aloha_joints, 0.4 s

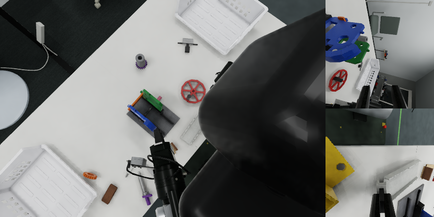R joints -1 -49 35 -104 -66 44 100, 113 -160 39, -6 56 -83, -7 83 56, 8. L joints 30 33 -32 -141 -7 5 -13, 202 67 289, 78 -56 -28, 30 -5 95, 33. Camera 170 86 932, 13 -14 -98, -75 -66 0
[0.528, 0.578, -0.552, -2.459, -0.126, 0.094, -0.231, 0.36, -0.015, -0.853, 0.610, -1.813, -1.159, 0.771, 1.752, 0.08]

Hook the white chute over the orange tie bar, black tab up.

[0.528, 0.578, -0.552, -2.459, -0.126, 0.094, -0.231, 0.36, -0.007, -0.873, 0.600, -1.856, -1.151, 0.785, 1.786, 0.00]
